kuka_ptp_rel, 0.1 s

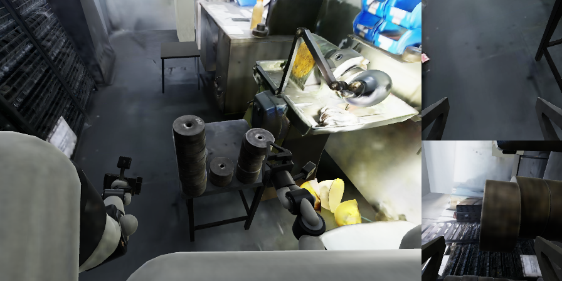R joints 37 0 6 -126 79 23 -3, 514 -157 235, 98 18 2, 3 -8 -100, 88. L joints -12 4 26 -41 -23 -1 -15, 577 361 -1, 75 10 -66, -2 -98 -18, 89. Torso joints 553. Base. Camera 64 58 723, 72 -5 -69, -3 -100 4

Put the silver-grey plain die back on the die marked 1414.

R: PTP_REL {A1 0.00, A2 -0.15, A3 0.00, A4 0.00, A5 -0.02, A6 0.00, A7 0.24}
R: GRIP(90.0)
